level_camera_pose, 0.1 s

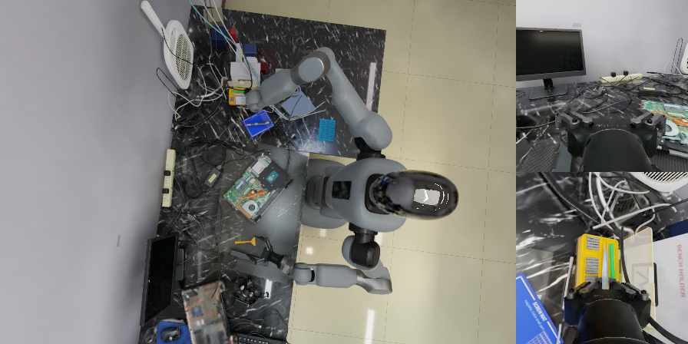R -77 1380 548, -22 86 46, 3 -47 88, 12. L -44 1290 -284, -88 27 40, 41 0 91, 102. Camera 1419, 0 100 7, 100 0 0
R481845387478586546503453588012 L489822179412527540541500591102

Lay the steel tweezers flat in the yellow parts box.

R480845387477586546502453588007 L489822179412527540541500591098
